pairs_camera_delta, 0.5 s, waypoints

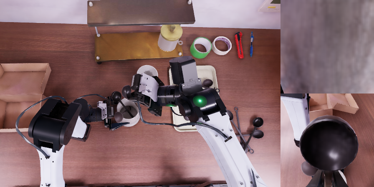R -24 12 610, -87 5 49, 14 -93 34, 12. L -58 79 824, 99 -6 12, 9 95 -28, 84. Camera 864, 5 -29 -96

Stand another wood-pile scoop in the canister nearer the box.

R: position x=-42 y=+8 z=+30 rotation rx=+3.4 ry=-3.1 rz=-7.8 grip=-12 | L: position x=+0 y=+0 z=+0 grip=-14
